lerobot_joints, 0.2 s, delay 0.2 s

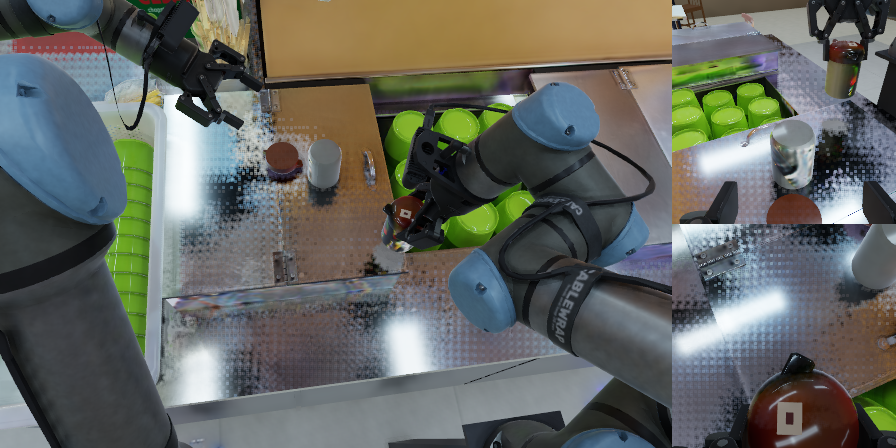R joints -61 -82 -137 -37 102 -37, 391 -179 213, 13 31 -94, 92 -38 0, 65. L joints -82 -130 -75 -111 41 144, 613 57 243, -38 -81 -44, -91 42 0, 81. Camera 91 22 855, 42 -12 -90, -13 -99 7
{"right_j1.pos": -60.7, "right_j2.pos": -81.7, "right_j3.pos": -137.5, "right_j4.pos": -36.8, "right_j5.pos": 101.9, "right_j6.pos": -37.0, "right_grip.pos": 74, "left_j1.pos": -82.1, "left_j2.pos": -129.6, "left_j3.pos": -74.6, "left_j4.pos": -111.2, "left_j5.pos": 41.2, "left_j6.pos": 143.7, "left_grip.pos": 93}

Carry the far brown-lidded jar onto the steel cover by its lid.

{"right_j1.pos": -47.0, "right_j2.pos": -88.9, "right_j3.pos": -132.5, "right_j4.pos": -30.8, "right_j5.pos": 95.0, "right_j6.pos": -12.3, "right_grip.pos": 28, "left_j1.pos": -82.1, "left_j2.pos": -129.6, "left_j3.pos": -74.6, "left_j4.pos": -111.2, "left_j5.pos": 41.2, "left_j6.pos": 143.7, "left_grip.pos": 94}
